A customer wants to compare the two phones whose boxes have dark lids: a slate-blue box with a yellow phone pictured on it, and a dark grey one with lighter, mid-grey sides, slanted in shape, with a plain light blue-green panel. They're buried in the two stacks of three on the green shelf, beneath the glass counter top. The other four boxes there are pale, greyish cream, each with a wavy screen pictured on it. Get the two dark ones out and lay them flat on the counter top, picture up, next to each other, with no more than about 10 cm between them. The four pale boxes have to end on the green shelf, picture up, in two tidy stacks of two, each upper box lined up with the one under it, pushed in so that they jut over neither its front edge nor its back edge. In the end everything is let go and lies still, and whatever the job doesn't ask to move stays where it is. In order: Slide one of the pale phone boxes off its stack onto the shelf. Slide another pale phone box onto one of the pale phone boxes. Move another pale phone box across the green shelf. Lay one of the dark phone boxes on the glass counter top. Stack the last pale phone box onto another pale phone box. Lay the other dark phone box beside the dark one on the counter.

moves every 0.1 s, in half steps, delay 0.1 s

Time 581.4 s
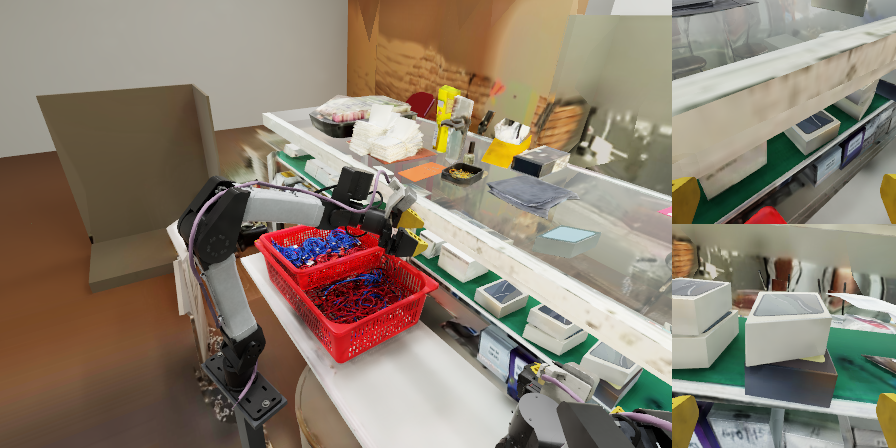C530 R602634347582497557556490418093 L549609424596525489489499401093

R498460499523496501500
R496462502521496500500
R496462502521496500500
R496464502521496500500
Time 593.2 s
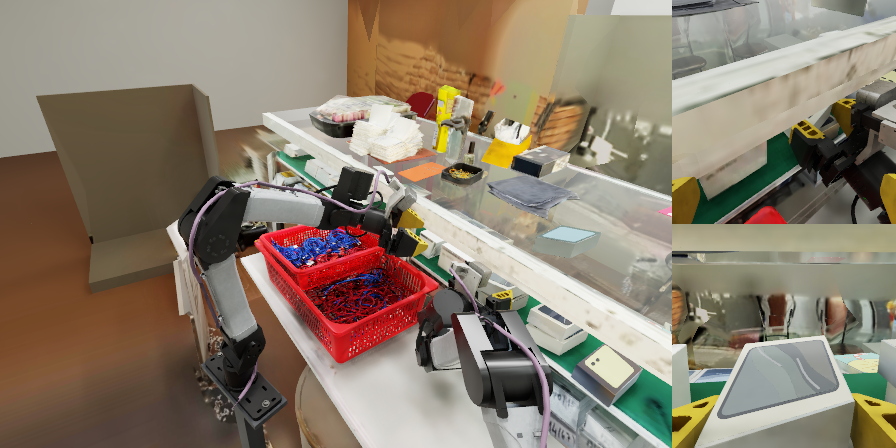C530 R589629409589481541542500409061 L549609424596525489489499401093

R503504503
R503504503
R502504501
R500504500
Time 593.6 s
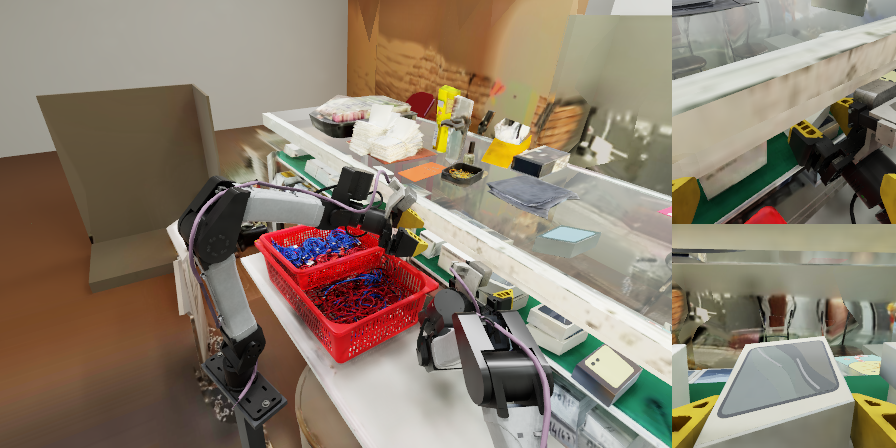C530 R590629410589480542542499409061 L549609424596525489489499401093

R500504500
R500504500
R500504500
hold
R500504500
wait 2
R500504500499500502519
R500504500499500502519
R500504500499500502518
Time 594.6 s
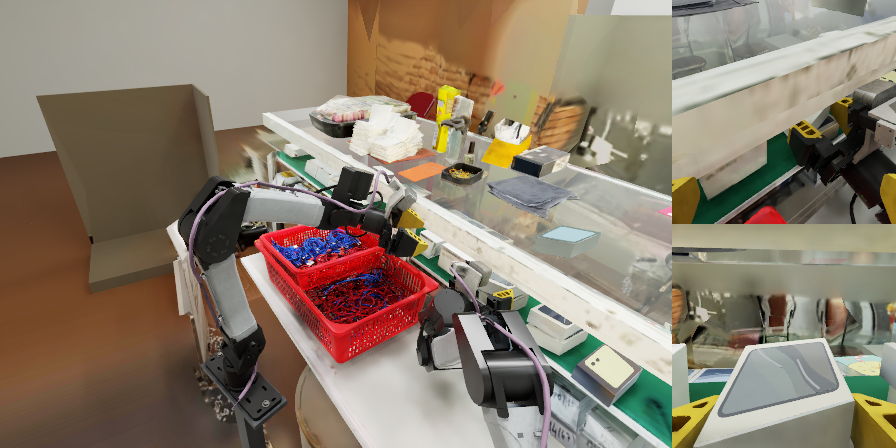C530 R590629410588480543543497410069 L549609424596525489489499401093

R501502493
R502502491503504503500
R502500491503504503500
R501500493
R478492479503502505500
R453482466504502508500
R428484455498498514500
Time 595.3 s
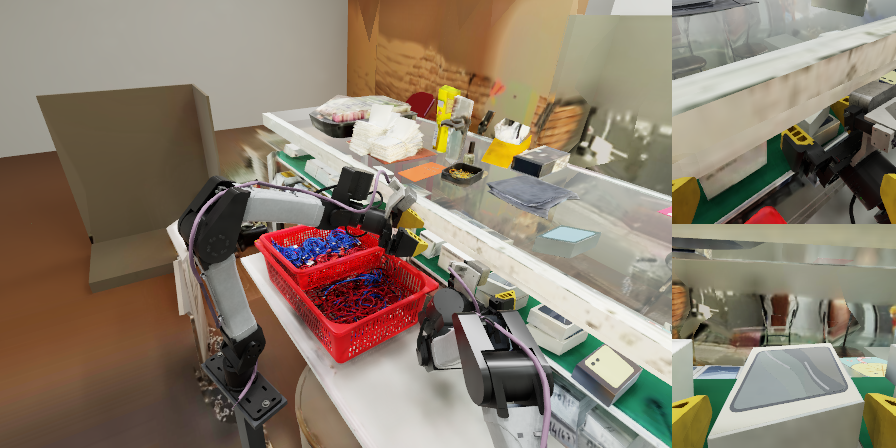C530 R590630410589482542542495410079 L549609424596525489489499401093

R407470455500488516500
R399446462506484518500
R416442450509478521500
R434456439506476521500
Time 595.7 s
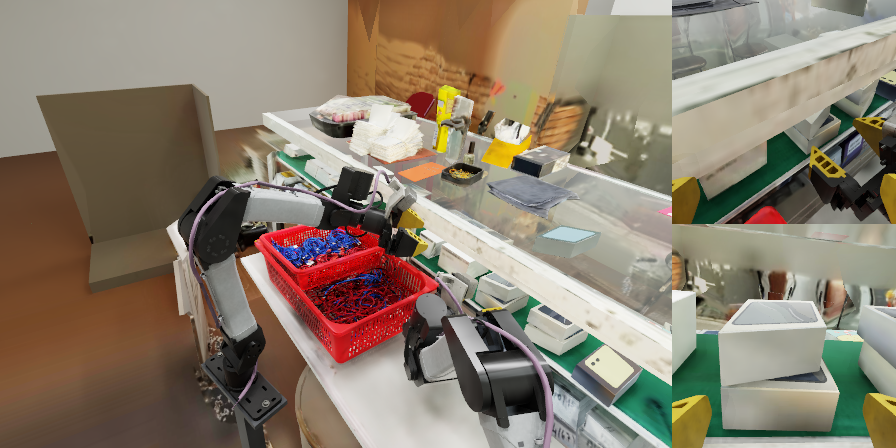C530 R579634402589492545544490411079 L549609424596525489489499401093

R453468442504478519500
R480474446508482515500
R503482447511484512500
R519488440511486509500
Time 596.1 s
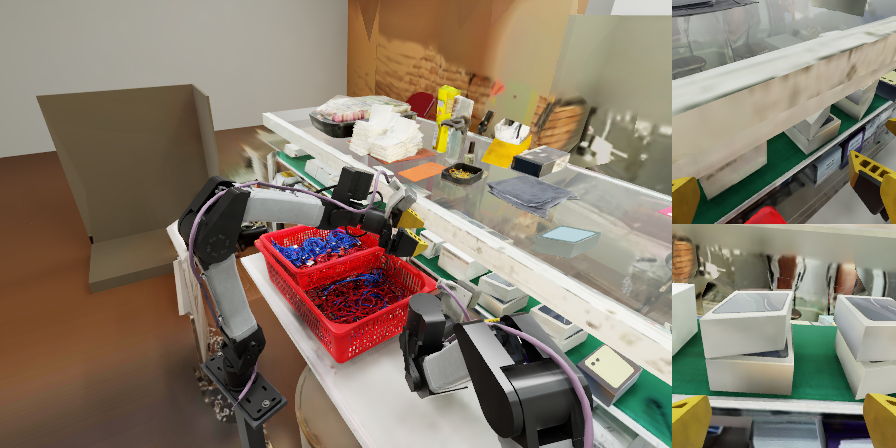C530 R576633391587500550550491414079 L549609424596525489489499401093

R511476462514486509500
R517466462518488507506
R518466457518486507506
R522474443515484507500
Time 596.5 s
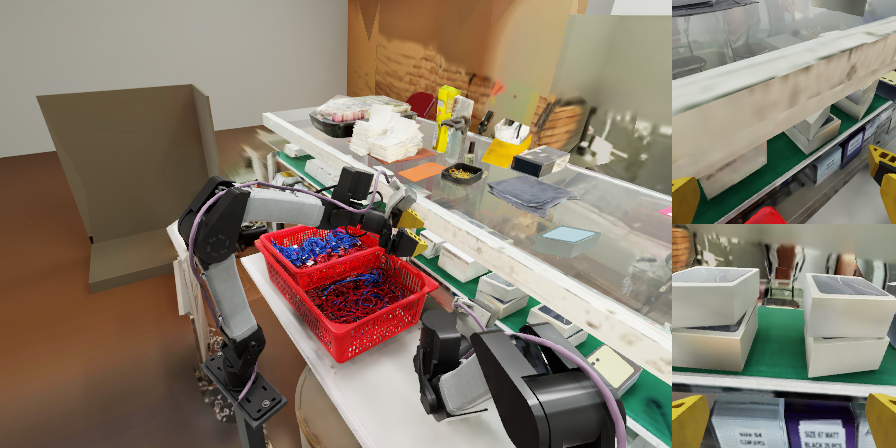C530 R581637381586504551551490415083 L549609424596525489489499401093

R528472440518484507500
R527468444519484508500
R524468447520484507500
R523470448520484507506
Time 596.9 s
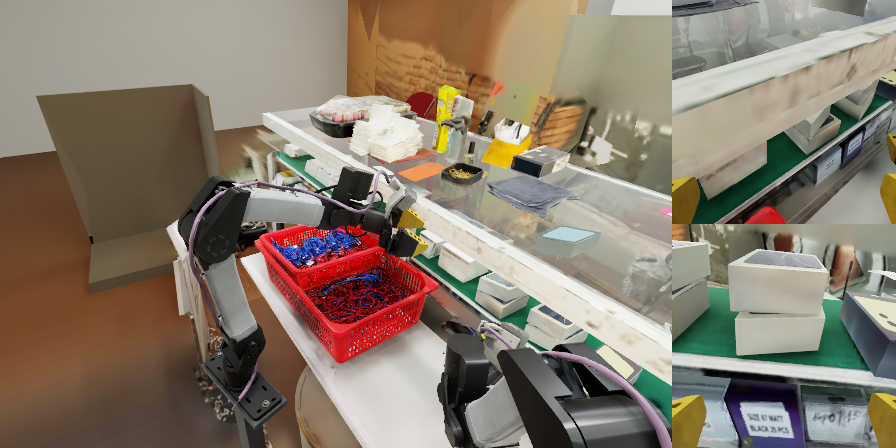C530 R589640368585508551552488415085 L549609424596525489489499401093

R524472447520484507506
R523472448520482507500
R509466474522484505500
R504464483521482502500
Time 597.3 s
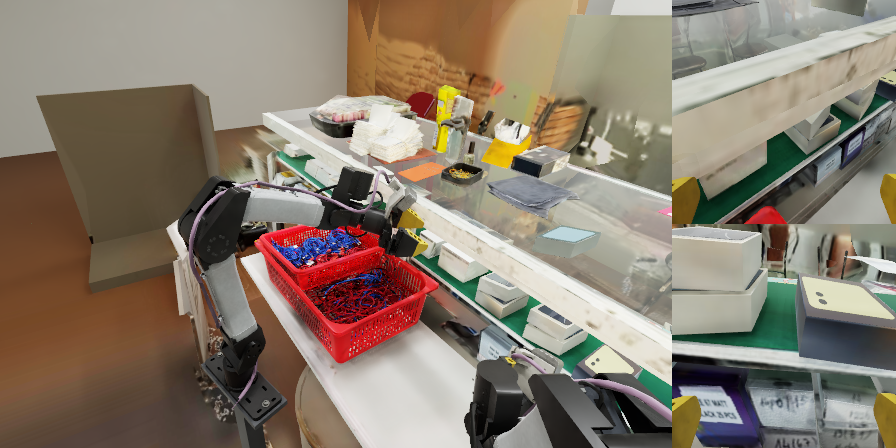C530 R597643356585511551552489416090 L549609424596525489489499401093

R502466488521482502500
R504468480519484503500
R506464484520486501500
R498462493520484501500
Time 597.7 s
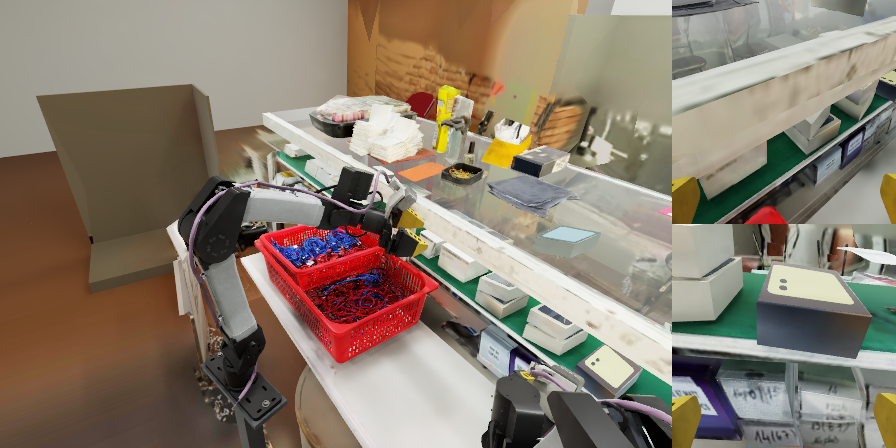C530 R600644350584513553554491416090 L549609424596525489489499401093

R496466499518484500500
R493464502517484499500
R493462505518486497500
R493462505518486497500
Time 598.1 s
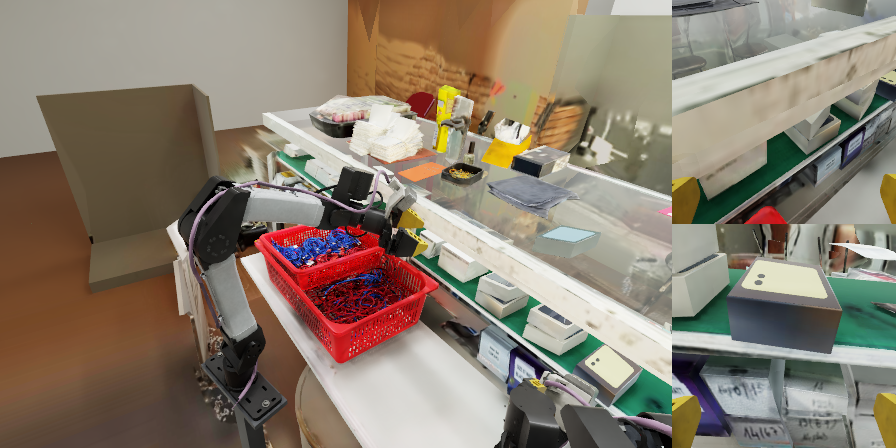C530 R602645346583514554555492417090 L549609424596525489489499401093

R496462505518486497500
R496458505518486497500
R492456509519486496500
R487456515518486497500
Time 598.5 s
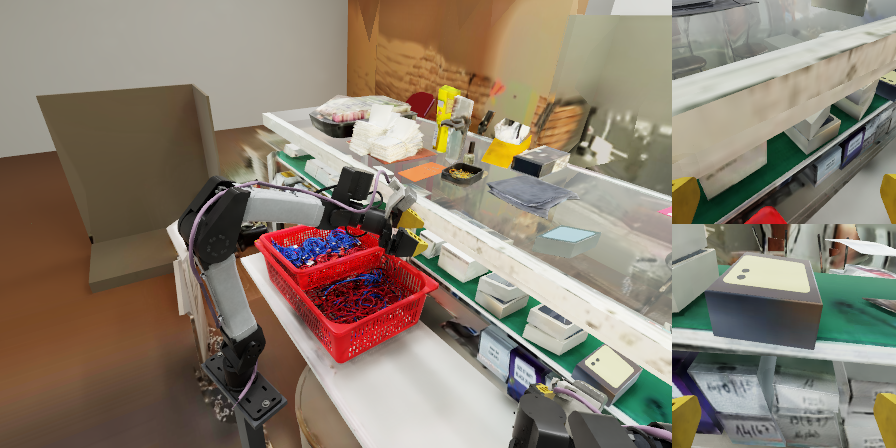C530 R604645344583515554556493417090 L549609424596525489489499401093

R485460518517486496500
R486460517517488496500
R487462515515490494500
R487462515515490494500
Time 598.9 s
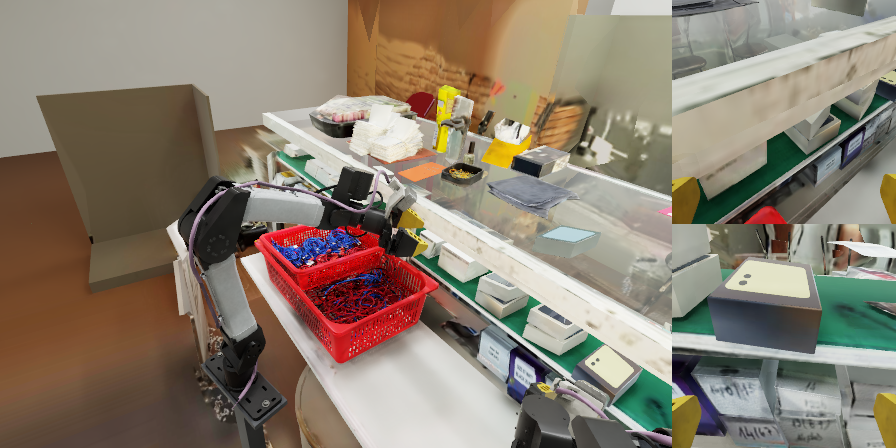C530 R604645344582514556557494418090 L549609424596525489489499401093

R488466514514492496500
R492474509511494496500
R495484506505496497500
R495494503
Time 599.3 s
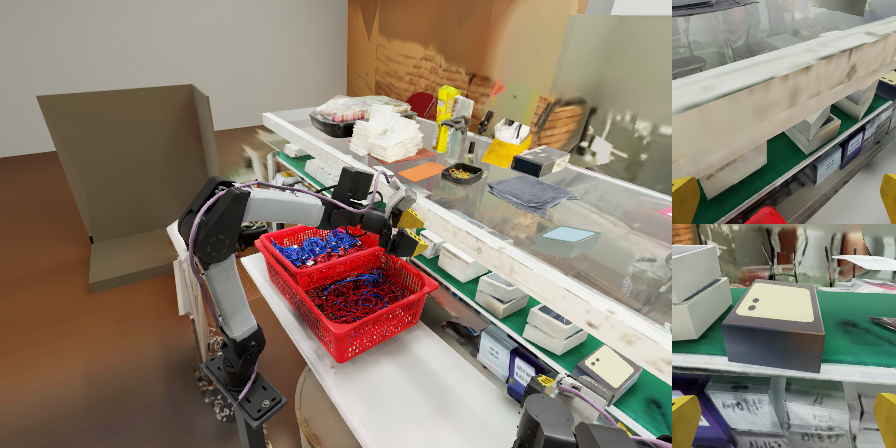C530 R603641345581510558559498419090 L549609424596525489489499401093

hold
hold
R497504500
hold
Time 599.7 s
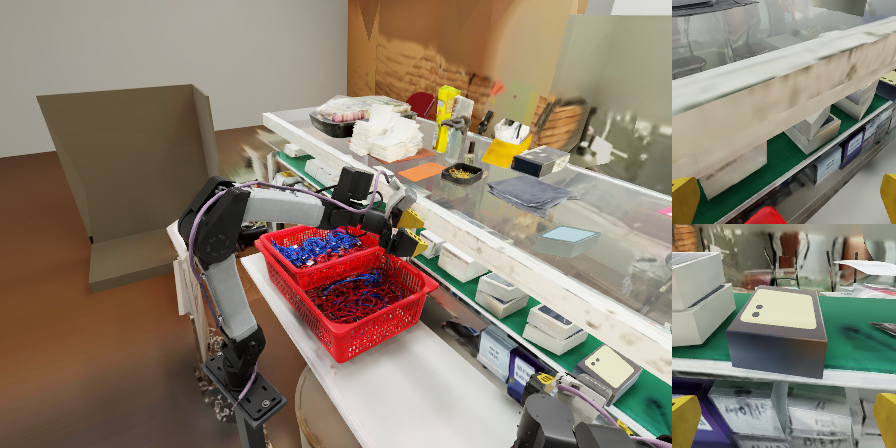C530 R603640345580508559559498419090 L549609424596525489489499401093

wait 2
R509494523500510500500
R518486544501520498500
R518484544504520498500
R531490531501518498500
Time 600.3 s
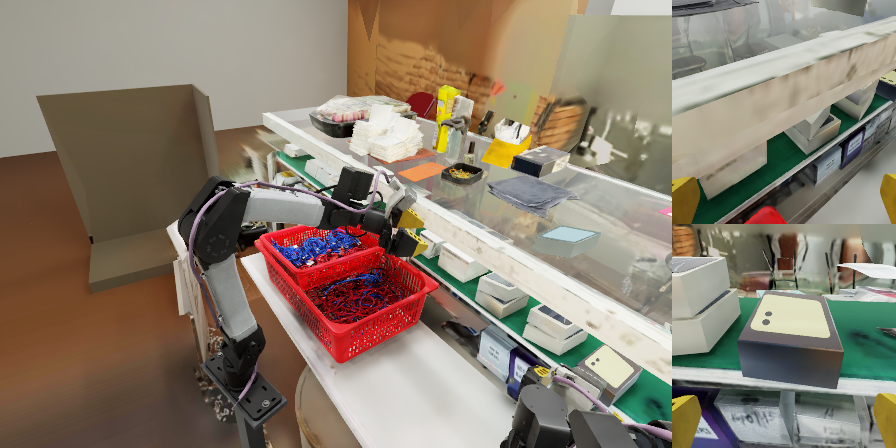C530 R603638350582507557557499418090 L549609424596525489489499401093

R541502514500514500500
R548502514500512500500
R547498516500508500500
R532496514
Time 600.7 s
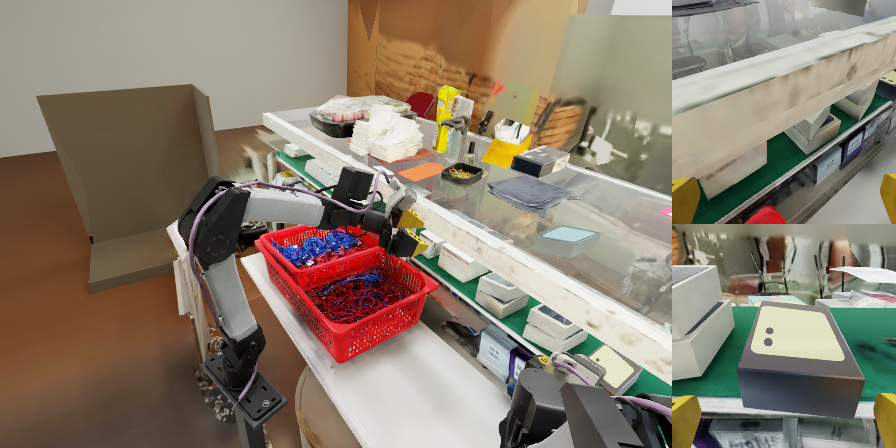C530 R608638353585507552552498415090 L549609424596525489489499401093

R527498515
R524502515
R525504516
R525502516
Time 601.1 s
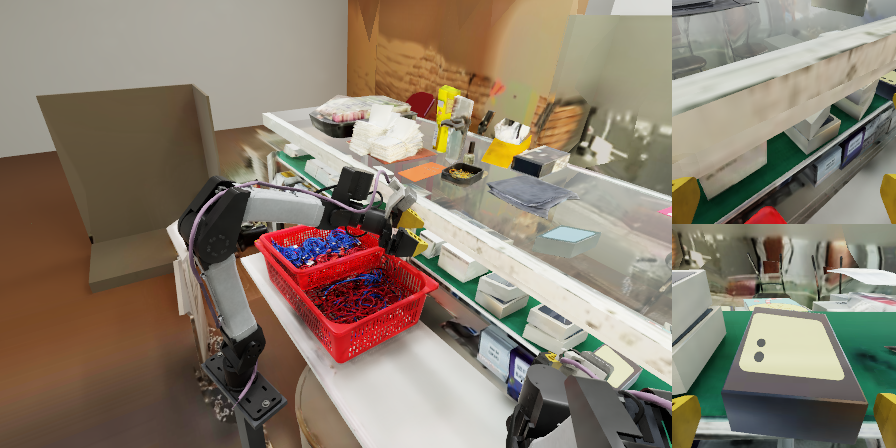C530 R611638354585507552552499415090 L549609424596525489489499401093

R525502516
R522500514500502500500
R515500510
R510498506
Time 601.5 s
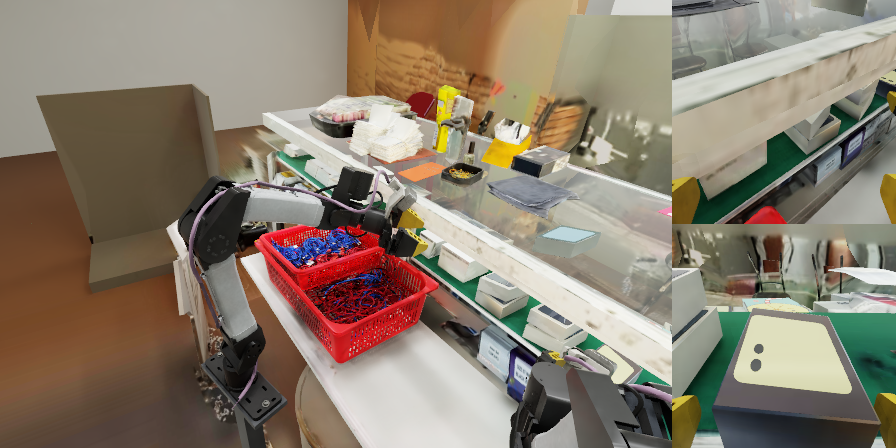C530 R613639356585507552552498415090 L549609424596525489489499401093

R509502505499502502495
R509502505499502502495
R510502503
R510502503
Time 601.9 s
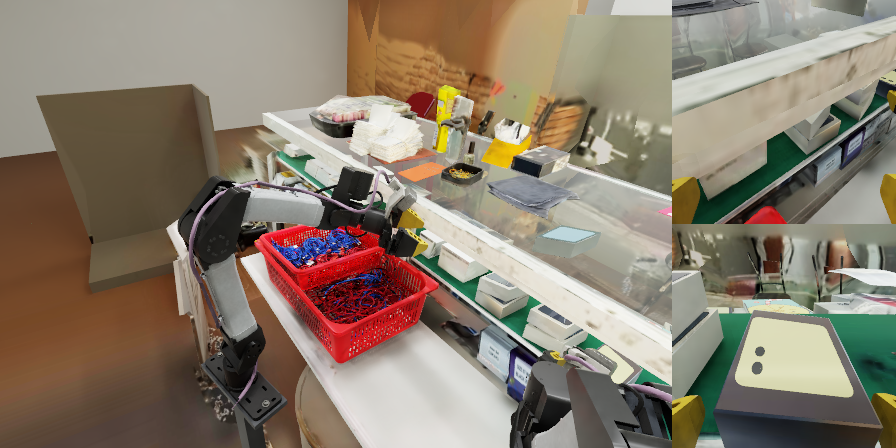C530 R613638356585507552552499415086 L549609424596525489489499401093

R510502503
R507502504
R506502502497500500492
R503504500497500500492
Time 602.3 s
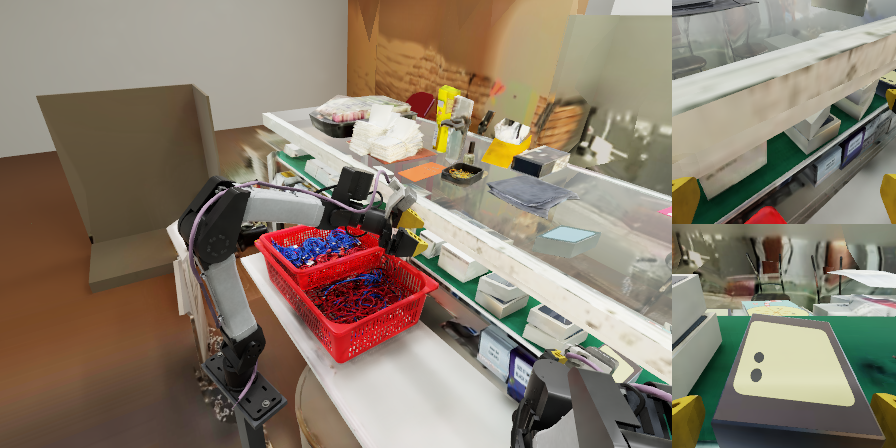C530 R614638356586507551552499414084 L549609424596525489489499401093

R503504500
hold
hold
hold
R500500500500500500460
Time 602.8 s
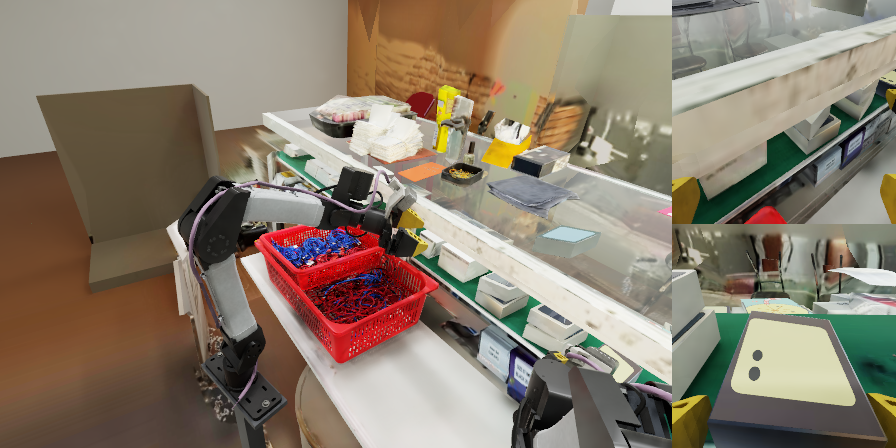C530 R614639356585508551552498414079 L549609424596525489489499401093

R500500500500500500460
R499500502500500500460
R499500502500500500460
R499500502500500500460
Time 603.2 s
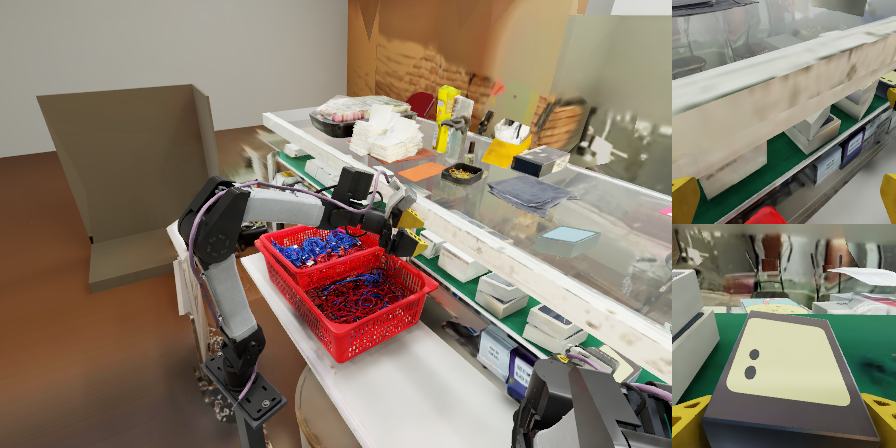C530 R614639356586508551551498414068 L549609424596525489489499401093

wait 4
R480478486507498498490
R459456474514498496490
R439446461515494497490
R424436454518492497490
R429428453521494497490
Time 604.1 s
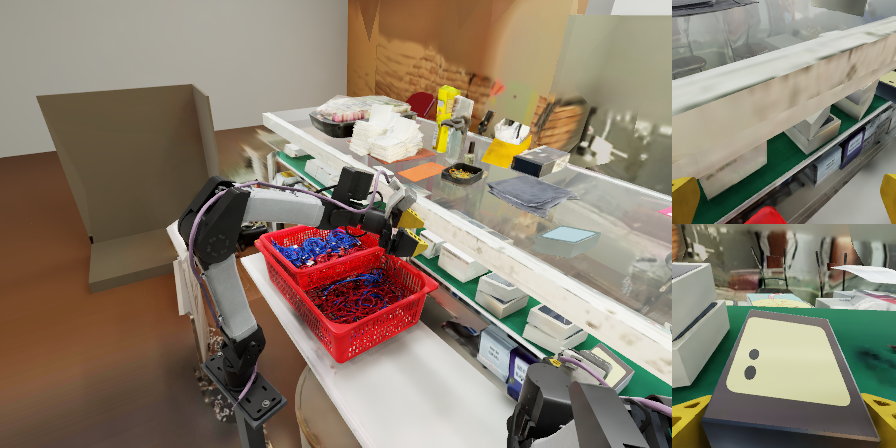C530 R608638354583509554555496417068 L549609424596525489489499401093

R432424450523496498490
R432430450521498500490
R432440450520496501490
R424424451520496504490
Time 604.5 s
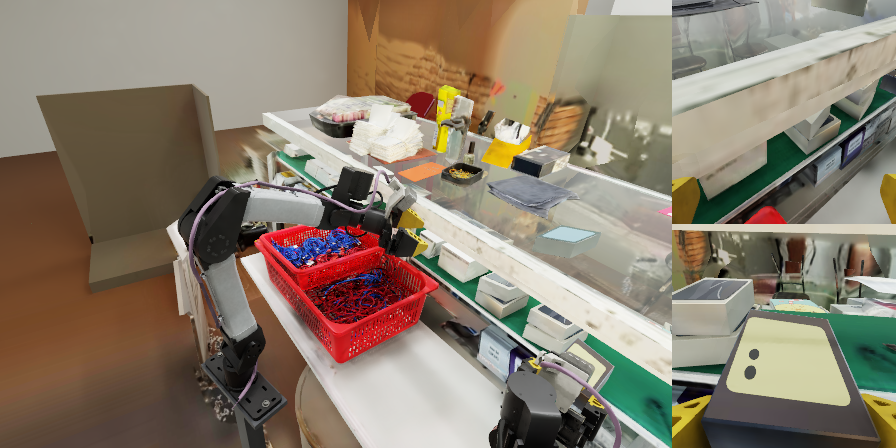C530 R595631349579507562562498421068 L549609424596525489489499401093

R418404452519496506490
R437374460518500507490
R464352472516506506490
R492346485512512505490
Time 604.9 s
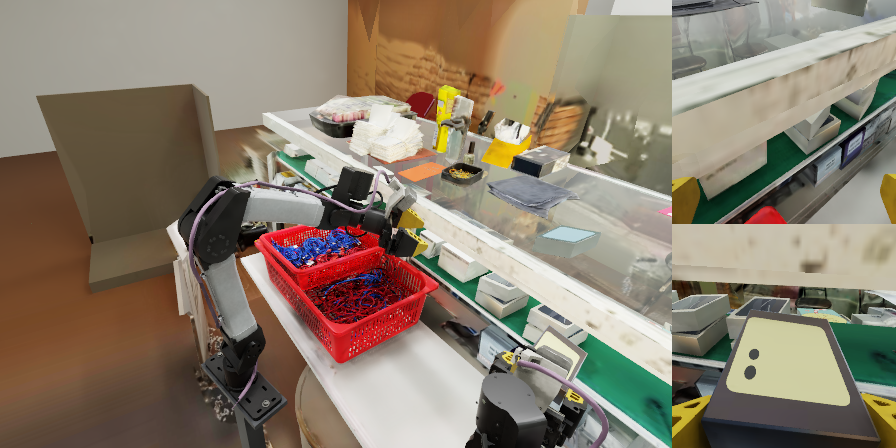C530 R580618345572505569569501428068 L549609424596525489489499401093

R499356492506512502490
R504362498503510503490
R508358499505510504490
R537376518507512504490
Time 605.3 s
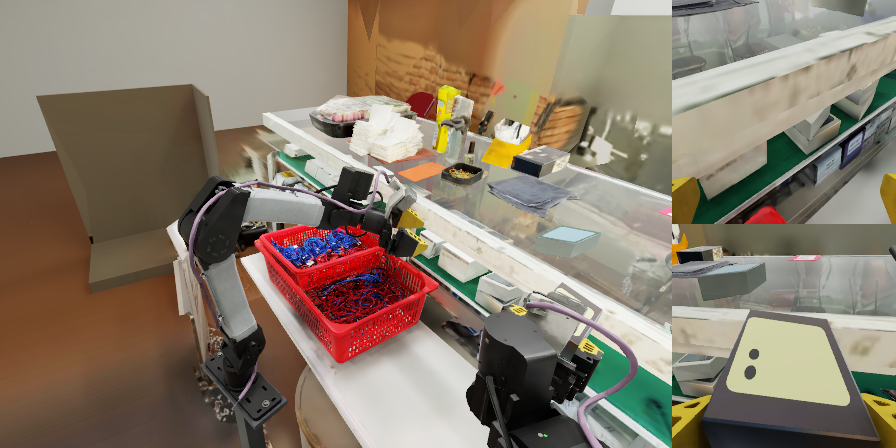C530 R579596346575505566566501425068 L549609424596525489489499401093

R567394533510516503490
R584432543510516503490
R578454547512510502490
R565458547517504501490
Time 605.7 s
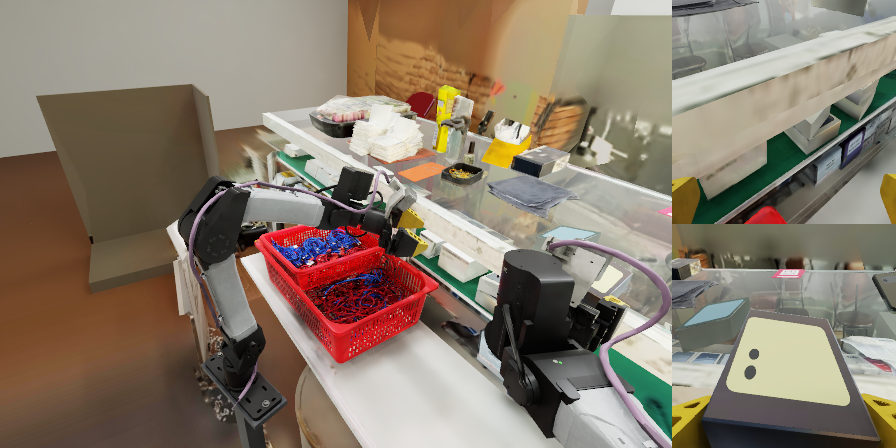C530 R590585353581508558558499419068 L549609424596525489489499401093

R562450547521502502490
R563438546527504502490
R566426546533506499490
R543422526534504497490
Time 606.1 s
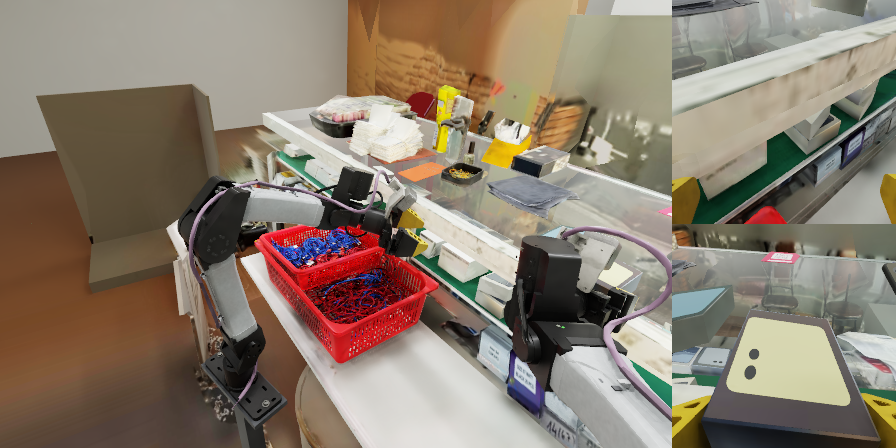C530 R601590362583514554555493417068 L549609424596525489489499401093

R544426529535504496490
R549426529535504496490
R558426536535506496490
R549442526531506495490
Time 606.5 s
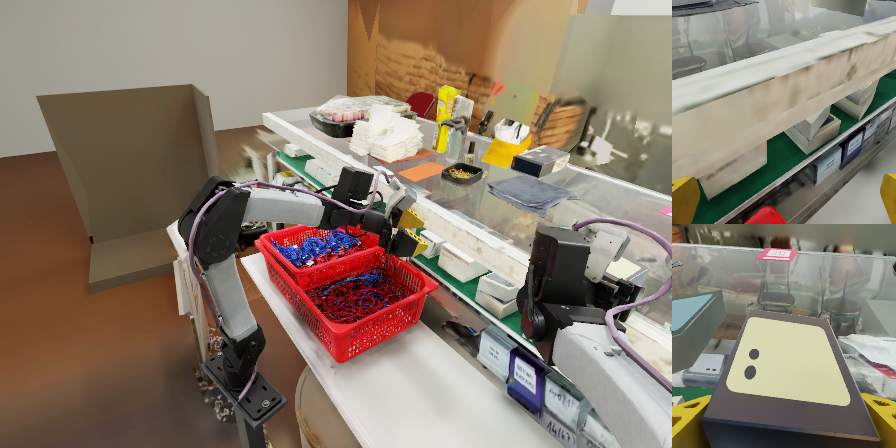C530 R609592369584516551553494415068 L549609424596525489489499401093

R532456514528504495490
R518466507526500494490
R515472504521500494490
R513478503519500496490
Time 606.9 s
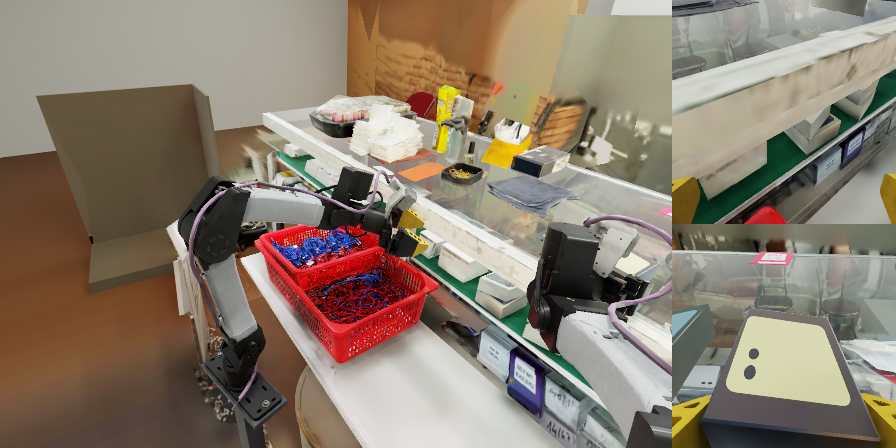C530 R615593372585514550551497414068 L549609424596525489489499401093

R508476499518500494490
R505482497514500496490
R503486497508500496490
R503492497505500497490
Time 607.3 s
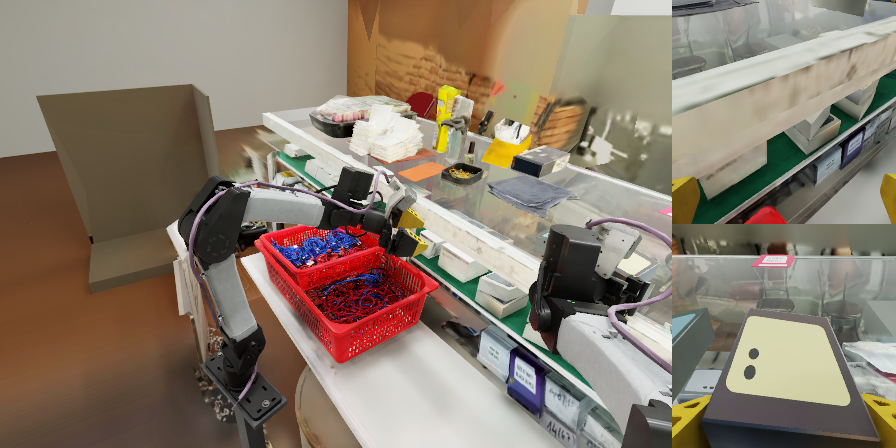C530 R616593373585513551551498414068 L549609424596525489489499401093

R501498496503500497490
R500504497501500498490
R500504497
R500504497
R500504497
R500504497
R500504497
R500502497
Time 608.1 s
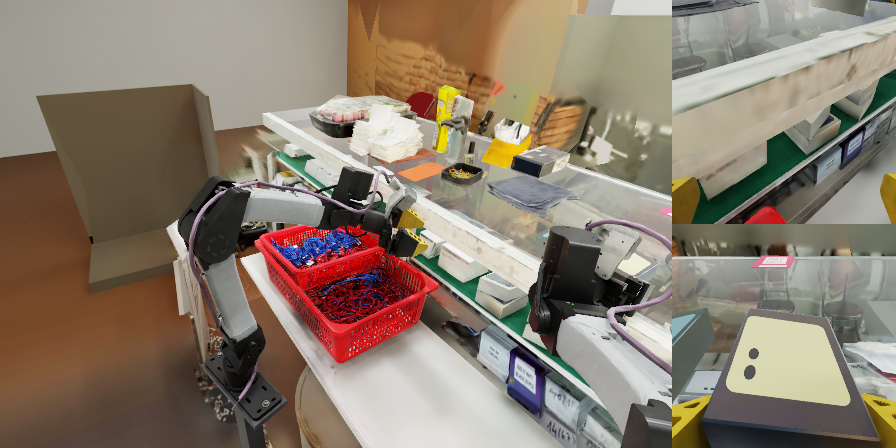C530 R616593373585512551551499414068 L549609424596525489489499401093

hold
hold
hold
hold
R500502497497500500519
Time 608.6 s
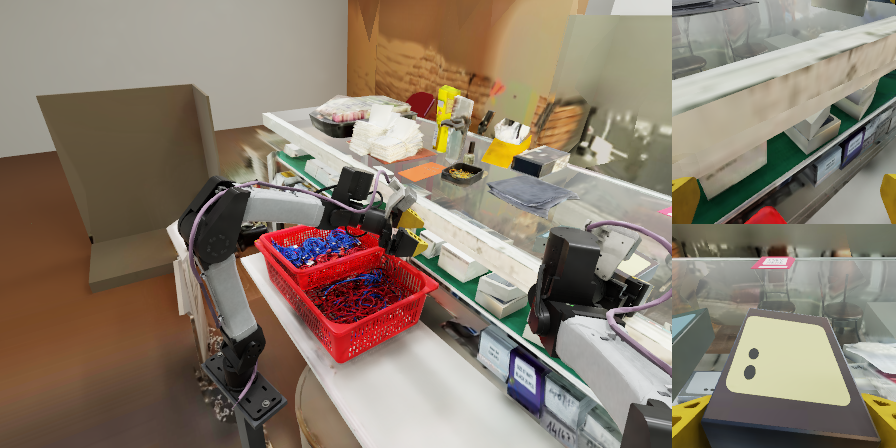C530 R616594373585512551551499414068 L549609424596525489489499401093

R500502497497500500519
R500502497497500500517
hold
hold
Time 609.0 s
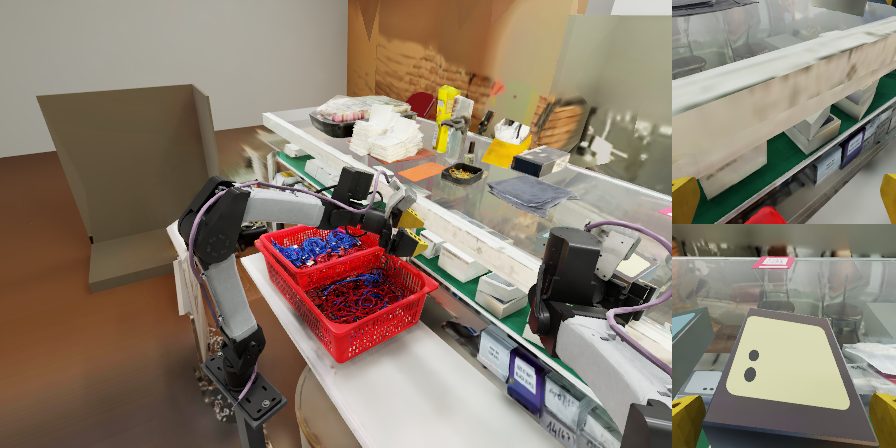C530 R616594373585512551552498414086 L549609424596525489489499401093

hold
R482498485
R461494472496498502500
R441490458
R425484455
R434482460
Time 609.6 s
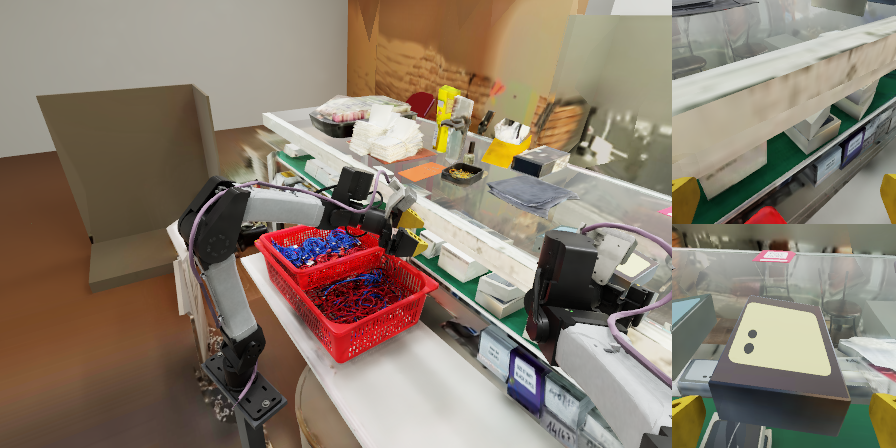C530 R610593368584514552553495415086 L549609424596525489489499401093

R447488460504506501507
R457494464504510501507
R462498468504508501500
R468496473507508501500
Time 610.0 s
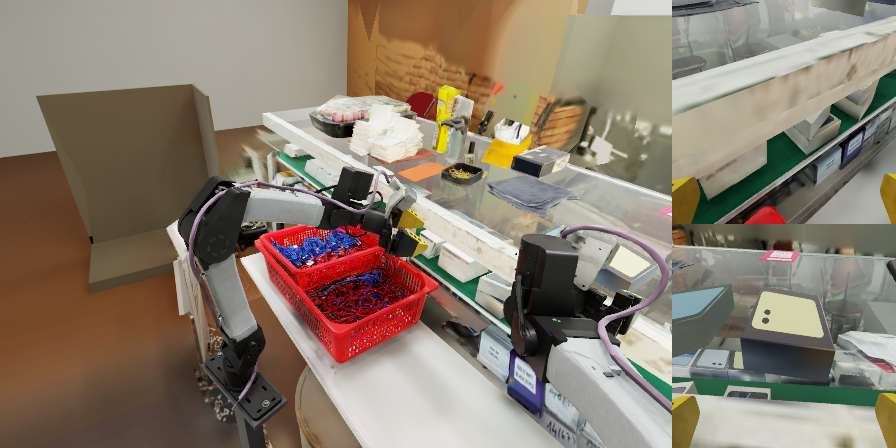C530 R600592363584514553554494416092 L549609424596525489489499401093

R475494474507508501500
R483492480509508502500
R484490484509506502500
R485488487509506502500
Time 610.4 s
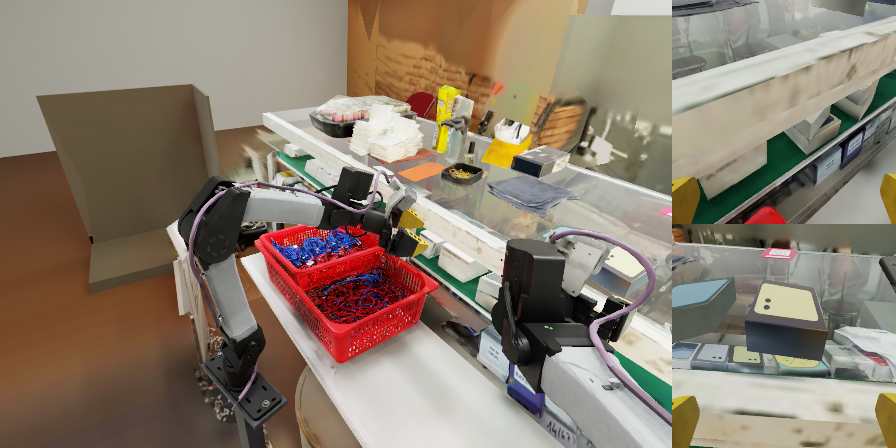C530 R596592360584514552553493416092 L549609424596525489489499401093

R483488489510506501500
R483486489512506502500
R483484489512506502500
R488486490512504502500
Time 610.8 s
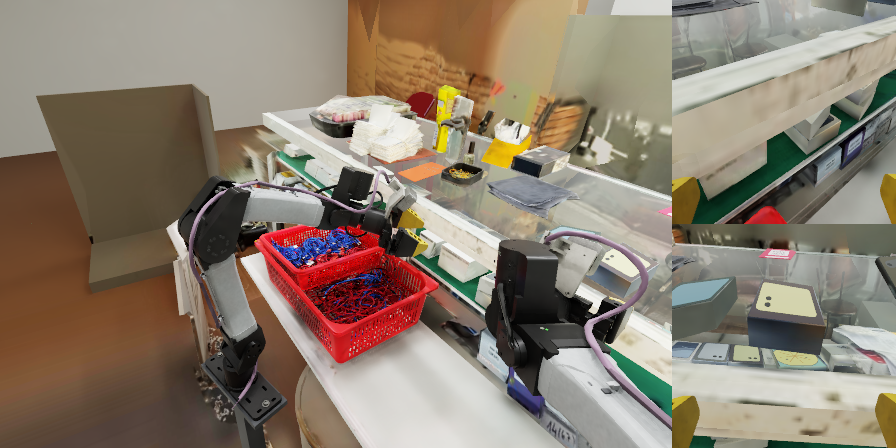C530 R594591359585514552553493415092 L549609424596525489489499401093

R492486491510504501500
R495488493509504502500
R497490495509504502500
R497490497509504502500
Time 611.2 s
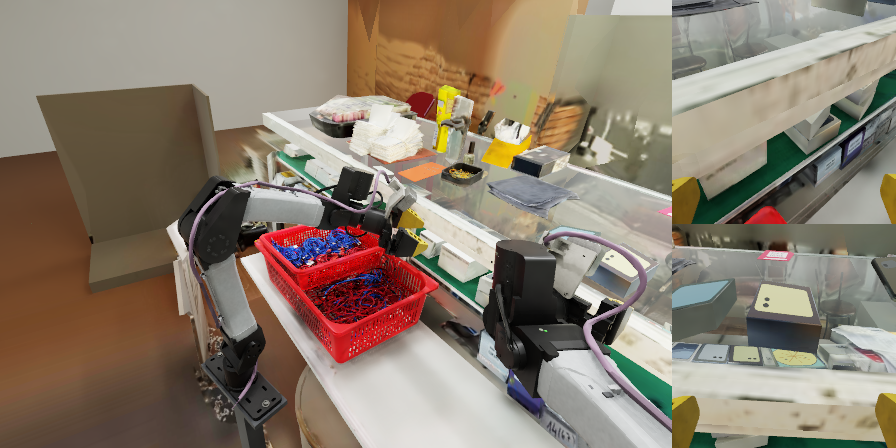C530 R593591358585513551552494415092 L549609424596525489489499401093

R496490499509504502500
R496490499509502502500
R497490500507502501500
R500490500507502501500
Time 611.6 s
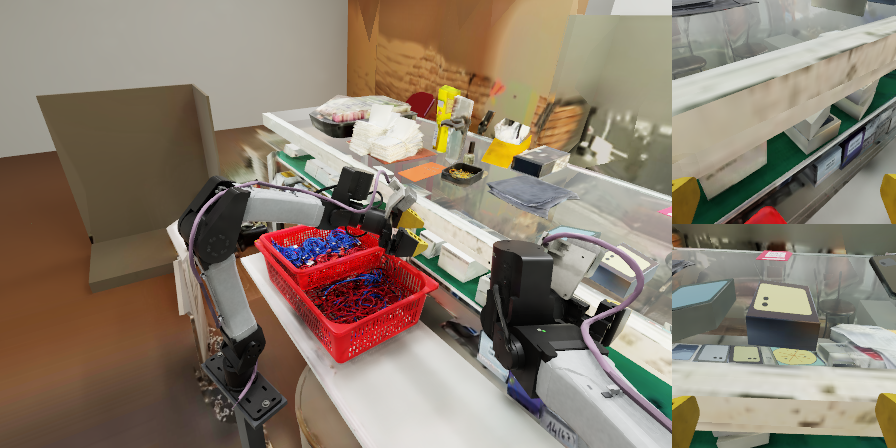C530 R593591358585513550551495414092 L549609424596525489489499401093

R502492501
R500492503
R500494503
R499496502
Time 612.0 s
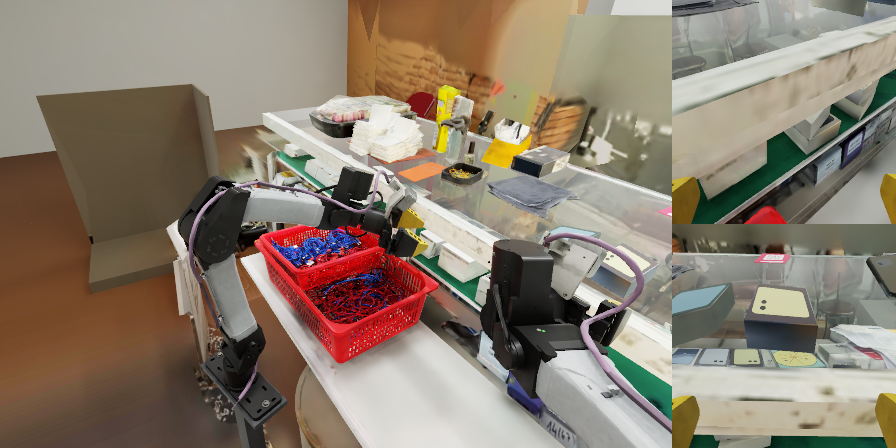C530 R593590358586512550551497414092 L549609424596525489489499401093

hold
hold
hold
hold
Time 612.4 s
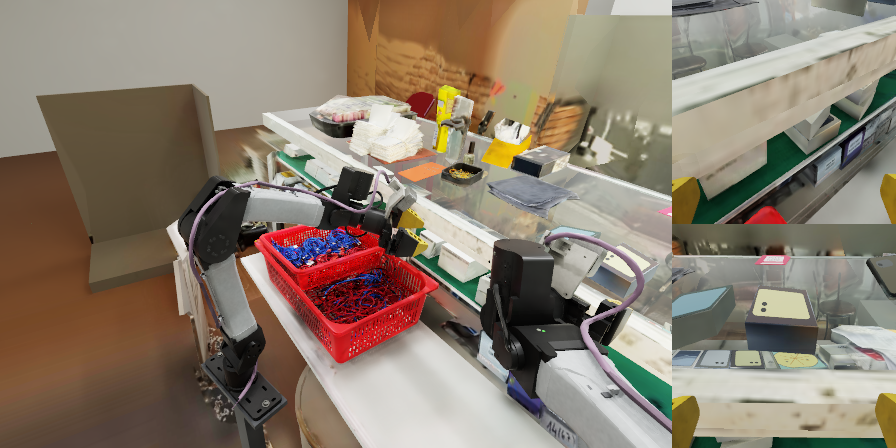C530 R593590358586512550551498414092 L549609424596525489489499401093

hold
hold
hold
hold
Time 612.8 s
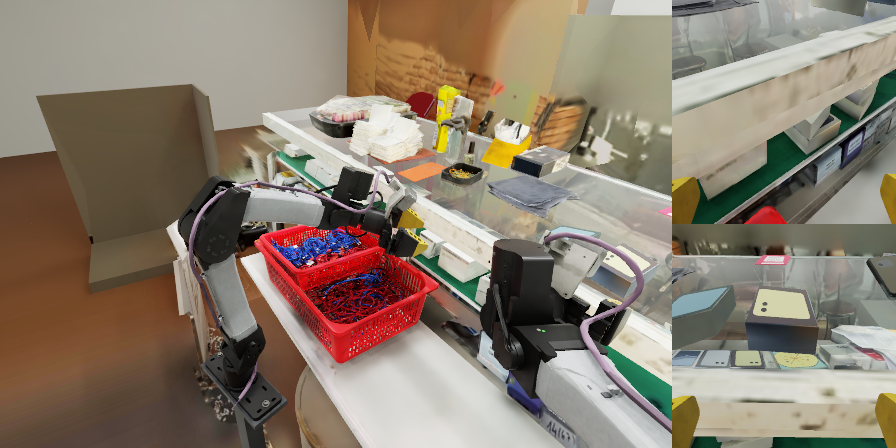C530 R593590358586512550551498414092 L549609424596525489489499401093

hold
hold
hold
hold
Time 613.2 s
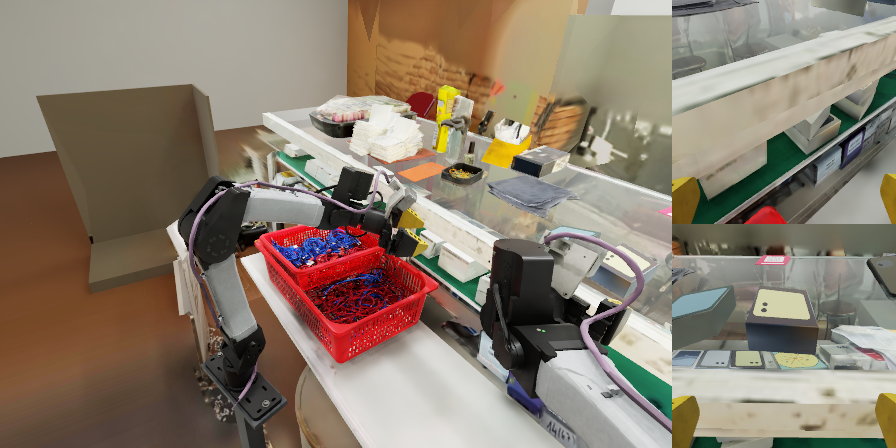C530 R593590358586512550551498414092 L549609424596525489489499401093

hold
hold
hold
hold
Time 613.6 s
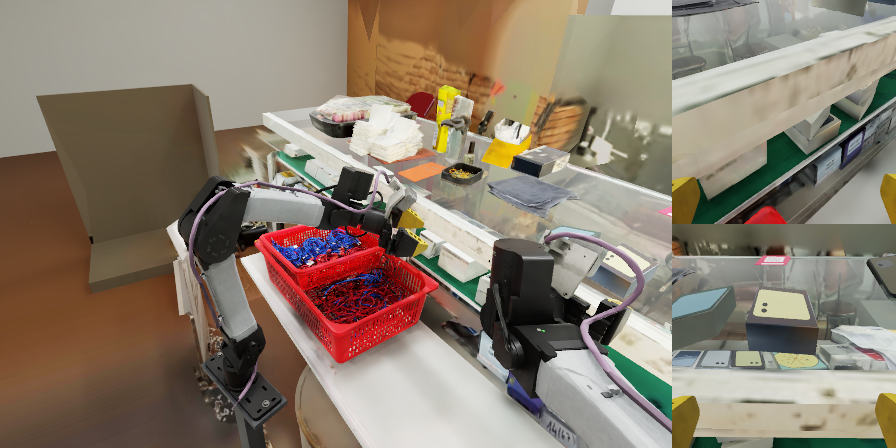C530 R593590358586512550551498414092 L549609424596525489489499401093

done
